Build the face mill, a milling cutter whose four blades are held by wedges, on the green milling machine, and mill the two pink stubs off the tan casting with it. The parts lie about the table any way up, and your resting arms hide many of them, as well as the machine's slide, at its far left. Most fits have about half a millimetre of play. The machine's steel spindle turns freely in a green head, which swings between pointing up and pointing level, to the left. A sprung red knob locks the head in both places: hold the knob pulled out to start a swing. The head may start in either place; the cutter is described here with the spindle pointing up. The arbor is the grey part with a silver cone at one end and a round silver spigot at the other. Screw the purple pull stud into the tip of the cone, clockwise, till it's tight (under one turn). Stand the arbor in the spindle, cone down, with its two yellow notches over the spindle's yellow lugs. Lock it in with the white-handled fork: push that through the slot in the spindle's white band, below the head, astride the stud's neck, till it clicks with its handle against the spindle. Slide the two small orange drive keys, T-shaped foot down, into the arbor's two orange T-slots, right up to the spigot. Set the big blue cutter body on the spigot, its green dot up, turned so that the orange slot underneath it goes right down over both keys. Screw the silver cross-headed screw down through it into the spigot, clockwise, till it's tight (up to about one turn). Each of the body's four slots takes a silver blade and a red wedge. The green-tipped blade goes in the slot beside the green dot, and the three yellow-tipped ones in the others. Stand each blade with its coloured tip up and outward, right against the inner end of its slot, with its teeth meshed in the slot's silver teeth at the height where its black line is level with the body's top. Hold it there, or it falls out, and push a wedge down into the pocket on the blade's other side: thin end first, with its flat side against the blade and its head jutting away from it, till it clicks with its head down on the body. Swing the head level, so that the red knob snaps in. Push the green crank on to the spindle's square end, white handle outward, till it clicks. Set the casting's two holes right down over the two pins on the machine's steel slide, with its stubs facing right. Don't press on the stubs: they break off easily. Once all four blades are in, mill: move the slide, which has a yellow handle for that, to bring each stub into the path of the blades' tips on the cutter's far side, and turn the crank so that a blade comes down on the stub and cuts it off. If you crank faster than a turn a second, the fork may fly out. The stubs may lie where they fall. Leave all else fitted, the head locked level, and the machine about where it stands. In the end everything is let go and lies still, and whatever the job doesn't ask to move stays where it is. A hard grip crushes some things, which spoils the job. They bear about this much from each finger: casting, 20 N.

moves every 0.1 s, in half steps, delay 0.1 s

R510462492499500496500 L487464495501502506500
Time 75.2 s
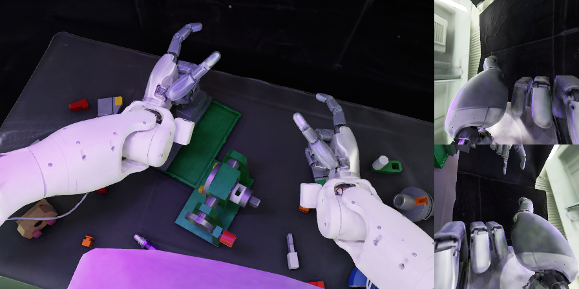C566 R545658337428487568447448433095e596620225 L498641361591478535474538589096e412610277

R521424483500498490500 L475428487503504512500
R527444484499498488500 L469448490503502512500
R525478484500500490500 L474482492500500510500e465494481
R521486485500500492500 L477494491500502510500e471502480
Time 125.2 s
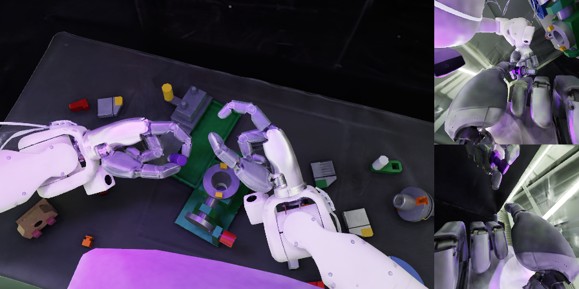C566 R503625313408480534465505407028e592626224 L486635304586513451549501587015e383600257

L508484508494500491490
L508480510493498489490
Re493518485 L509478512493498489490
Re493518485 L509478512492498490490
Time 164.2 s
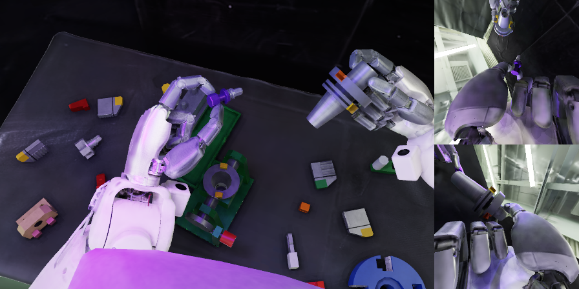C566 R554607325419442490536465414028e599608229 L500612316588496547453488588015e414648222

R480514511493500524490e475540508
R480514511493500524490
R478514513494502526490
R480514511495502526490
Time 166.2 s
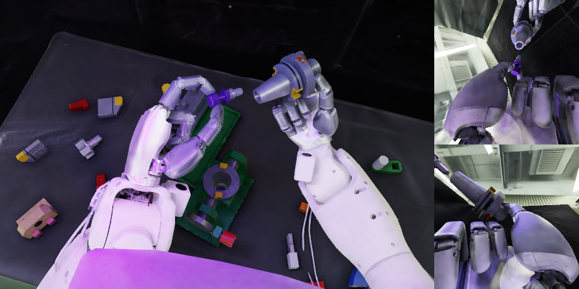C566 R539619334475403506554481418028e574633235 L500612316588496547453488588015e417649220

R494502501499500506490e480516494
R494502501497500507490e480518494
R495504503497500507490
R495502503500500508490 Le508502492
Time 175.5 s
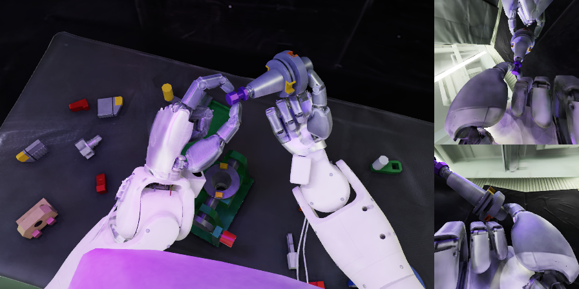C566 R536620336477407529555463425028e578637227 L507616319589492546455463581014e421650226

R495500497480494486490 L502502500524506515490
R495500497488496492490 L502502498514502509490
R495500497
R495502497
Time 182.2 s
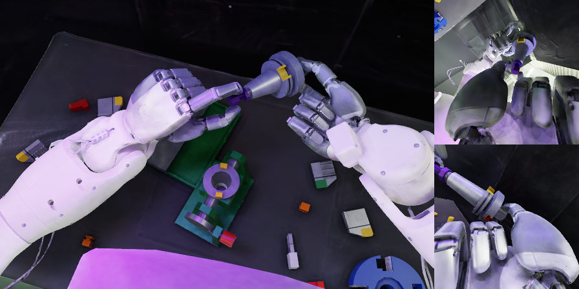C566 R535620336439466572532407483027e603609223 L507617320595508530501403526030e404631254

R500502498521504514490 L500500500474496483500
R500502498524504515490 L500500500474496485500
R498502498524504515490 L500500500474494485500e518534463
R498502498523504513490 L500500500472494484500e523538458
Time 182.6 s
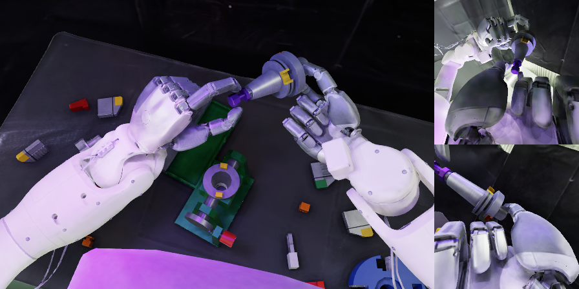C566 R536620336447447566541416466027e601615221 L507616320595503532488411544030e405635250

R498502498523504513490 L502502498472494484500
R500502498521504514490 L502500500474494483500
R500502498521504514490 L502500500474496483500
R498502500524504515490 L500500500474496485500
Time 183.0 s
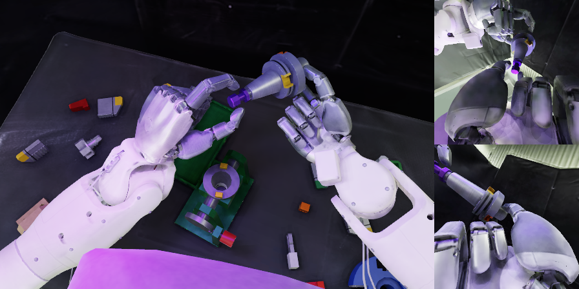C566 R536620336455431557548428450027e597620222 L507616320593498536476424560030e409641243

R498502498524504515490 L500500500474494485500e521524465
R498500498523504513490 L500500500474494483500e525526464
R498502498523504513490 L500502500474496483500
R498502498521504514490 L500500500474496485500
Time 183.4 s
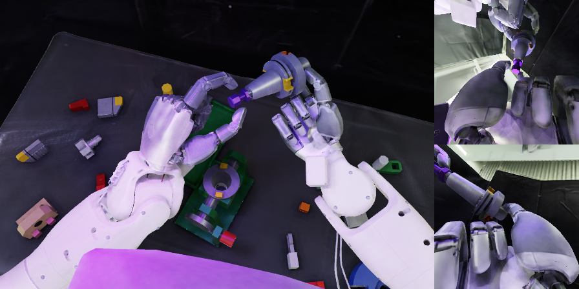C566 R536620336465417544553444436027e591626225 L507616319591495540465441572030e412645237

R498502498521504514490 L500500500474494485500
R498500498524504515490 L500500500474494483500
R496500499524504515490 L500500500474496483500
R496500499523504513490 L502500500474496485500
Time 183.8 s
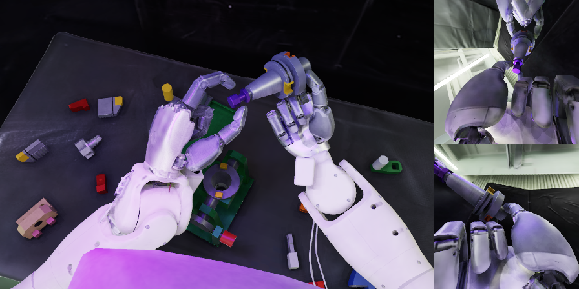C566 R536621336476408530556462426027e583631230 L507616319589493545456461581030e415647233

R496500499523504513490 L500500502474494485500
R498502498524504515490 L500500502472494484500
R496500499524504515490 L500500500472496484500
R496498499512502508490 L500500500486498491469
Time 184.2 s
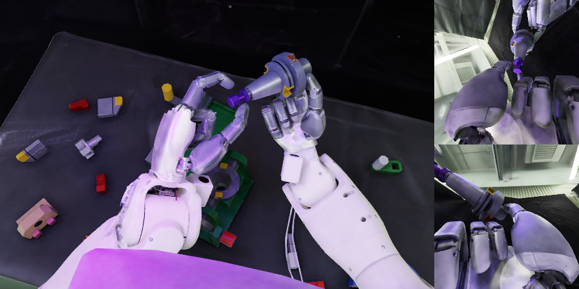C566 R536621336487402513556482419027e572634235 L508616319586492550450483585030e419649229

R496498499 L500500500498498498469e510504492
hold
hold
hold
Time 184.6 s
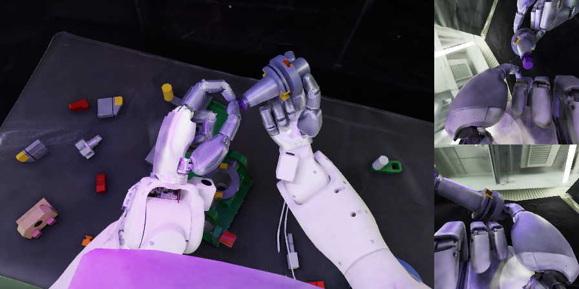C566 R535621336489401510556486418027e569634237 L508616319586492551448488585000e421650227

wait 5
L500500500500500500534
L500500500500500500534
L500500500500500500519
hold
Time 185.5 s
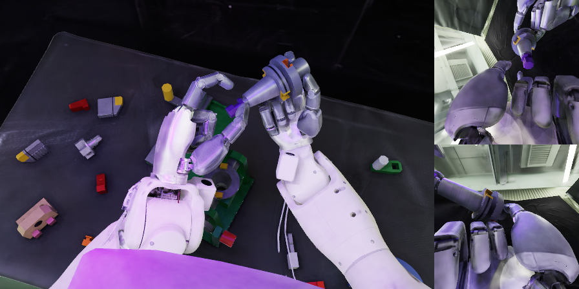C566 R535621336489401510556486418027e569634237 L508616319586492551448488585031e421650227

hold
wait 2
R500500500494500508490 L500502500490500494500
R500500500487500517490 L500502498481500488500
R500502500492500512490e499512486 L502502498488500492500e505502497
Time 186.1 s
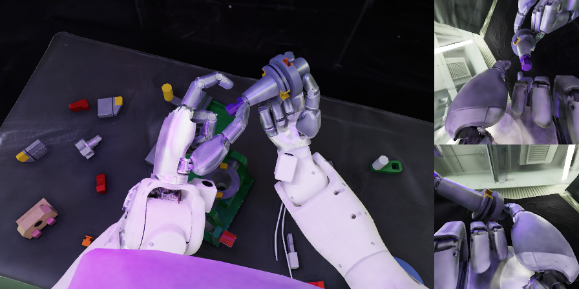C566 R535621336494401513556485419027e569635236 L508616319585492552448493585032e421650227

R500502498492500510490 L502502500488500492500
R500500498494500508490e501510487 L500500500490500494500e500500502
Re499504494 Le489496513
Re500500500 Le480492521
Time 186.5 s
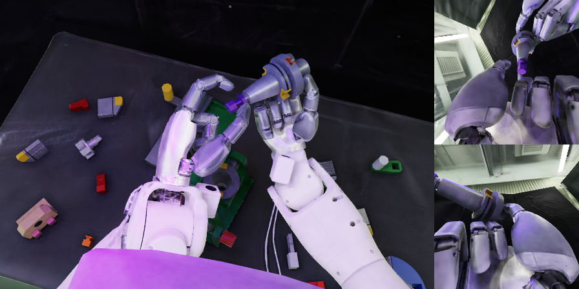C566 R535621335500402518557485419027e569637233 L508616319585492552448502585032e422650226

R498500500494498510490 L498502500490498494500
R500500500494500510490e502506491 L498502500490498494500e500500502
Re501504494 Le490496512
R502500500492500508490 L500500500490500494500
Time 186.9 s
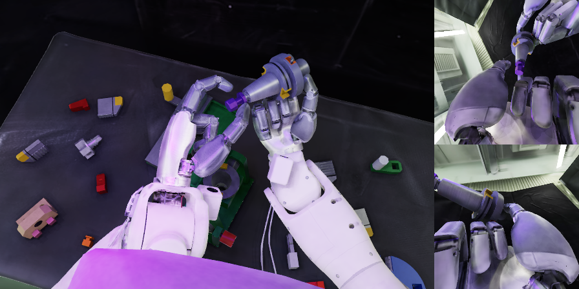C566 R535621335504402521558485420027e569638232 L508616319584492553447507585032e420649229

R500500500492498508490e502506489 L500500500490500494500e494496510
Re499504496 Le486492520
R500500498494500510490 L498500500490500494500
R500500498494500510490 L498502500490500494500
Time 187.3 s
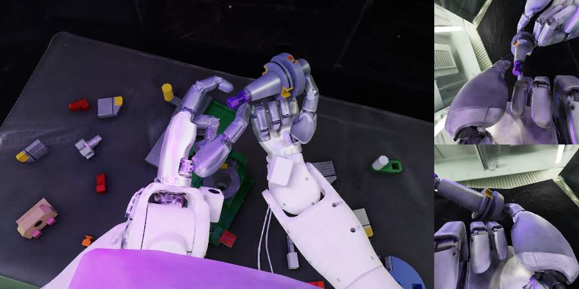C566 R535621335509404526559484421027e570639231 L508616319584492554448514584032e419648231

hold
hold
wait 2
Re498500500 Le492496510
L499500496
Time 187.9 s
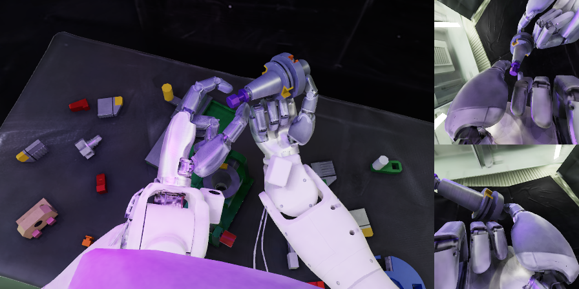C566 R535621335511404527560485421027e570639230 L508617319584492554448517584032e419648232

Re500500502 Le489494513
L499502496
Re498500500 Le490494512
L497500497502498500500
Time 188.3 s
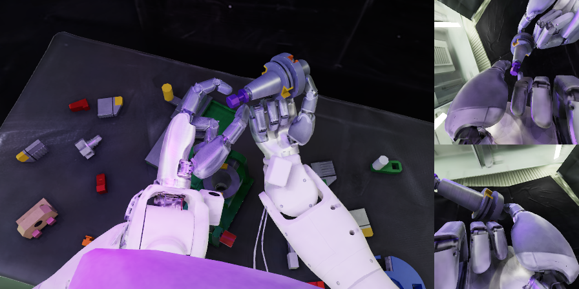C566 R535621335511404527560485421027e570639230 L508617318584492554448517584032e417647233

L498500498502498500467
L500500500500500500467
L502500500500500500488
L502500500500500500488
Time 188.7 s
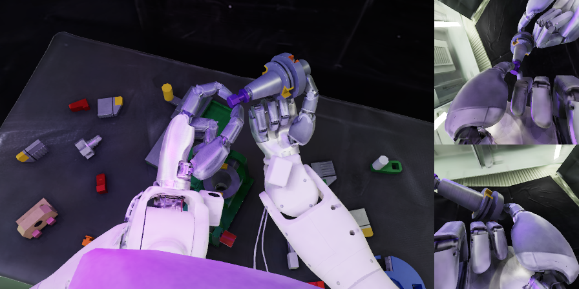C566 R535621335511404527560485421027e570639230 L507617318583491555447517583015e416647234

L500500500500500500488
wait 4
R500498500492498494490 L500502500510502506490
R500498500485498489490 L500502500521504514490
R500502500481498488490 L500502500524504515490e500504482
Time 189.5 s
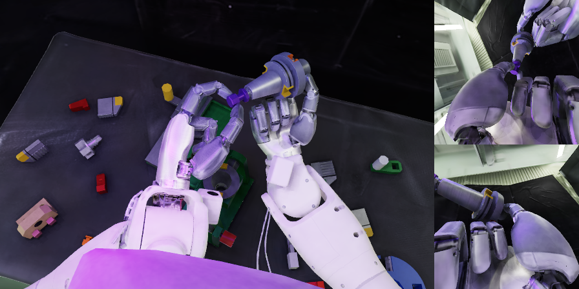C566 R535621335508405531560480422027e572639229 L507617318584491554447510584015e415647234

R500502500481496488490 L502502500524504515490e509510475
R502500500481496490490 L502502500524506515490
R500500500500500500490 L500500500500500500490
R500500500500500500490 L500500500500500500490
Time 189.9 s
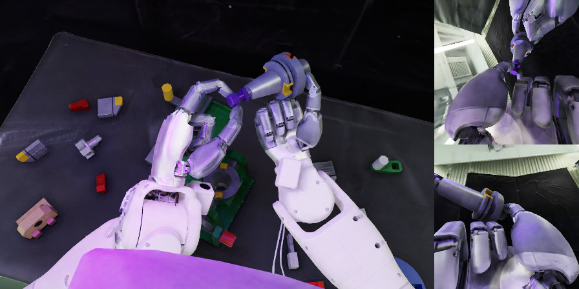C566 R535621335501409542559467427027e579637225 L507617318586491550450493586015e414647232

L500498500507502503490
hold
hold
hold
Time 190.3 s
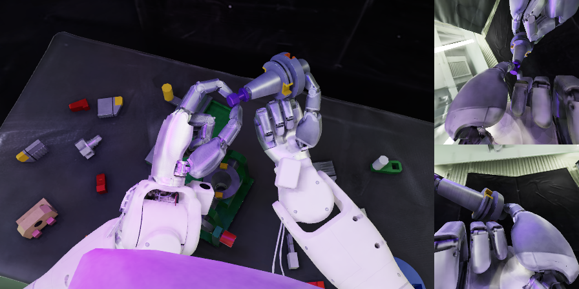C566 R535621335501410543559466427027e579637225 L507617318586491549450492586015e414647233

R502500502495498495490 L500498500510502506490
R505500503488498492490 L502498500517504513490
R504502501493500495490 L502498500510502508490
R504502501 Le506504492
Le508506490
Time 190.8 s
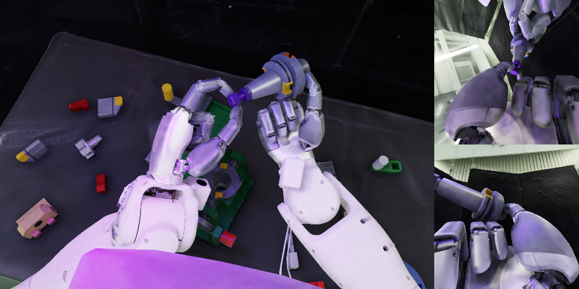C566 R535621335497412547559460430027e582636224 L507617319588492547452483586015e413646234

hold
hold
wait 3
R502500502491500496490 L500498500514502507490
R502500502483498489490 L500498500523504513490
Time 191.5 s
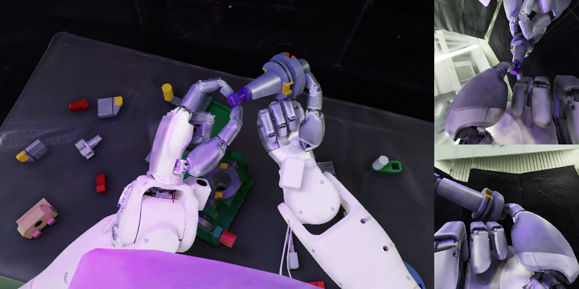C566 R535621335496413548559459430027e582635224 L507617319588492547452481586015e413646233

R504500501483496487490 L500498500526504515490
R504500501481498488490 L502498500526504517490
R504500501481498488490 L500496500526504515490
R504498501483498489490 L500496500526506515490e497496507
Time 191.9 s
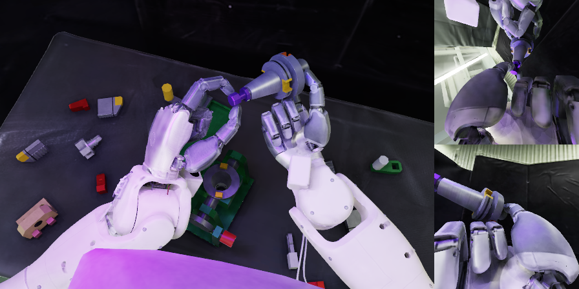C566 R535621335487421560557445439027e588632221 L507617319590494543458461582015e411644236

R504500501481498490490 L500498500526506515490e499498504
R504500501481498488490 L502498500526504515490
R504498501490500492490 L502498500514502509490
hold
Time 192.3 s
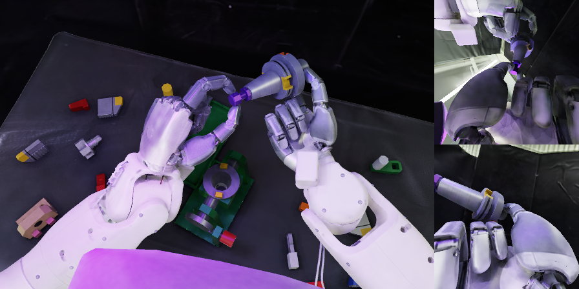C566 R535620335480430569553433448027e592628220 L507617320592497539466443575015e410643238

hold
hold
R502500500493498495490 L500498500512502508490
R502500502484498491490 L500496500523504513490
R502498502481498488490 L500496500526504515490
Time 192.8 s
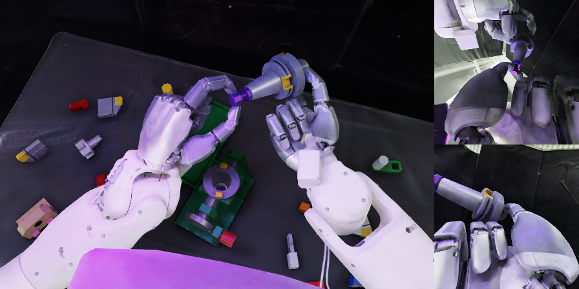C566 R535620335478434572551429452027e594627219 L507617320592498538469437571015e409642240

R502498502483498487490 L500498500526506515490
R504500501483498489490 L500498500526506515490
R504500499481496490490 L502496498526504515490e502498508
R502498500483496487490 L502496500526504515490e506500507
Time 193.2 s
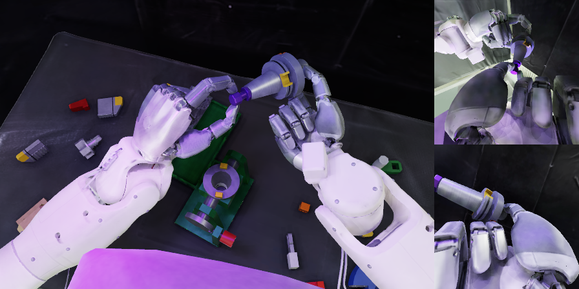C566 R535620335470447580546419464027e597623220 L507617320594502535480422559015e408640244

R502498502483498487490 L500496500526504515490
R502498502490500494490 L500496500514502509490
hold
hold
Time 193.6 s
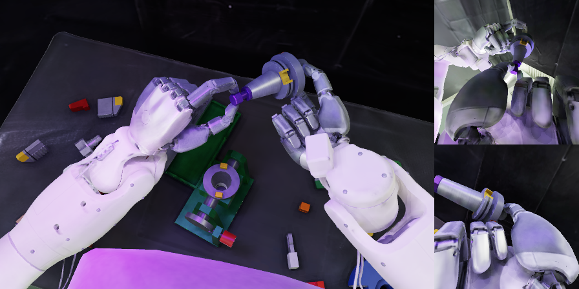C566 R535620335466457584541413472027e599620220 L507617321594506533488413549015e408639245

hold
R502500502493498495490 L500498498512502506490
R502500502483498489490 L500496498523504511490
R502498502481498488490 L500496500526506515490
R502500502483498487490 L502496500526506515490
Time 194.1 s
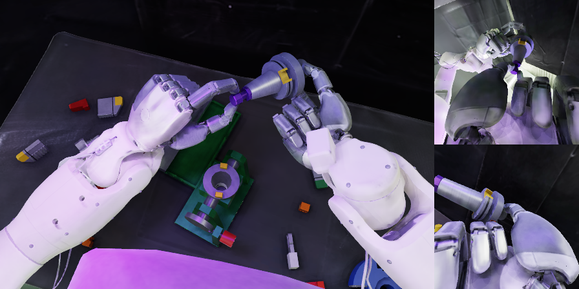C566 R535620336463466586537409480027e599618221 L507617321594508532495408540015e407638247

R502500502483498489490 L502496500526506515490
R502500500483496489490 L502496498526504515490
R500500500500500500490 L500500500500500500490
R500500500500500500490 L500500500500500500490
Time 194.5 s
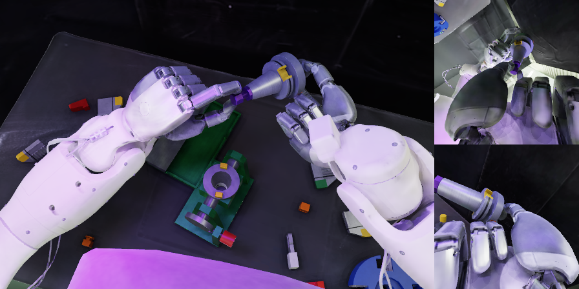C566 R535620336459477588532406490027e600614224 L507617321594513531504404526015e406635251

R500502500495498497490 L500500500507500505490
hold
hold
R500500500493500495490 L502496498509502504490
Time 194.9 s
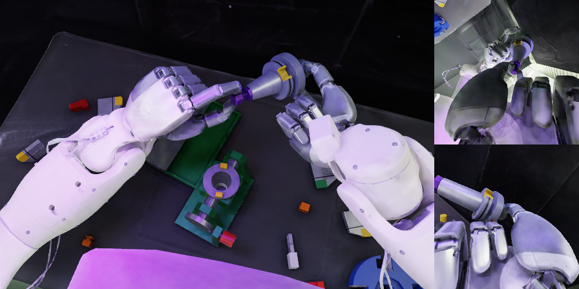C566 R536620336459479589531405492027e600614224 L507617321594513531506403524015e406635251

R500500502488500490490 L502494498518506508490
R500500502492500494490 L502496498513504505490
R500500500500500500490 L500500500500500500490
R500500500500500500490 L500500500500500500490
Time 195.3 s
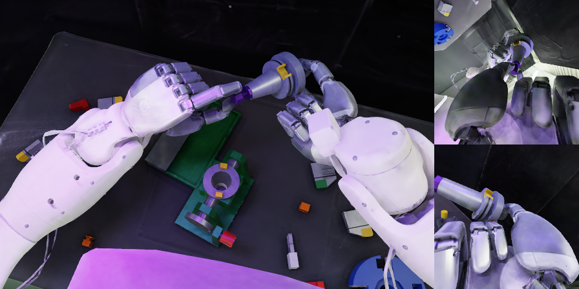C566 R535619336458485589527404497027e600613225 L507616321594515531510402518015e406634253

hold
hold
hold
hold
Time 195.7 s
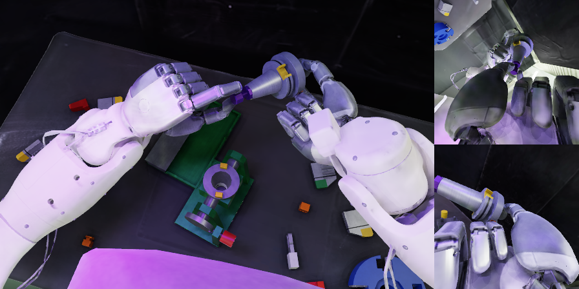C566 R536619336458485589527404497027e600613225 L507616322594515531510402518015e406634253

L500500500500500500520
L500500500500500500520
L500500498502500500514
L500500500
hold
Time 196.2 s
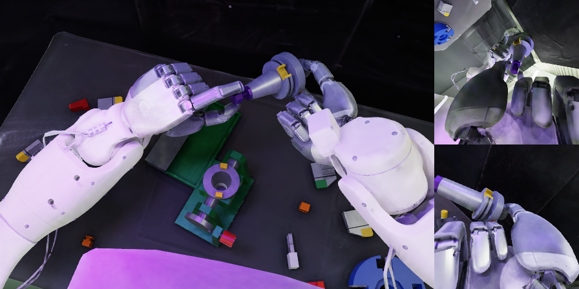C566 R536619336458485589527404497027e600613225 L507616321594514530510402517030e406634253

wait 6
L489498496
L478496493
L472496492
Re509476504 L474498492e465476500
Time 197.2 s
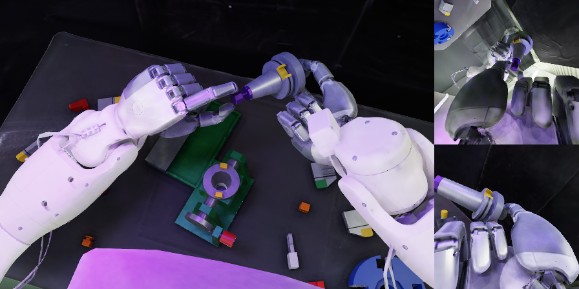C566 R536619336458485589527404497027e600612225 L504616320594514531509402517030e404633252

Re511470504 L474498492e465472500
R504496501 L474496494
R494502491510496490490 L489500498483500508500
R485502481519492477490 L503502503469500515500
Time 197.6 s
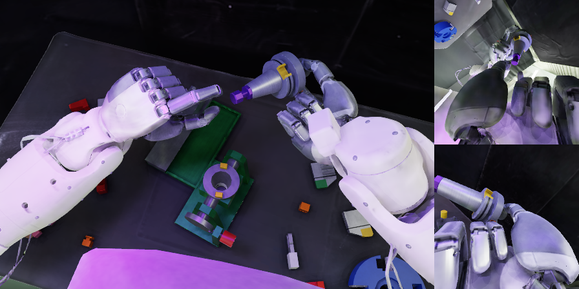C566 R535619335457484589525403495027e601610226 L499615319594516530511402519030e397629251

R485500479523490474490e517468494 L505502505467498516540
R487500480523490476490e515466495 L503502505467498516540
R489498480523492476490 L505502503467500516538e478466511
R487502478521492477490 L505500505467500516523e481468515
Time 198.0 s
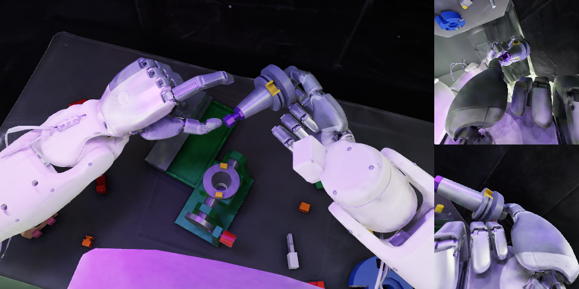C566 R531619331447478582508403479027e603606224 L500615320591534524521413544073e393624251

R487502478521492477490 L504500507467498518509
R489502478523492476490 L505500505467498516500
R489502480523492476490 L505500505467498516500
R489502480521490475490 L505502505467500516500
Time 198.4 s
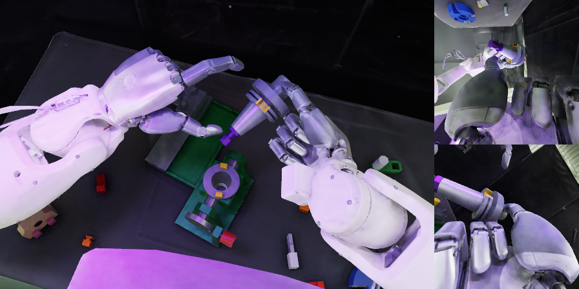C566 R528619327437475574491408462027e605605223 L501615321585550514531430565089e391619254

R489502478521490475490e508472500 L505502505467500516500
R489502478521492477490 L505500505467498516500
R489502480521492477490 L507498503469498515500
R491504479520492479490 L507498503471500515500
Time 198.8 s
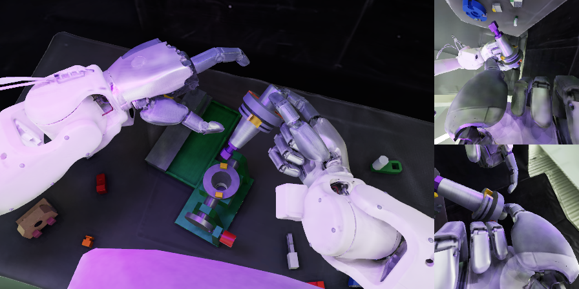C566 R524618322428477565477419445027e605602223 L503615322578562500537454580089e392616258

R497502486511494487490 L505500503481500508500
R505504495 L505500503479500509500
R506504499 L505502505469500515500
R506504499 L507498505467498516500e519484531
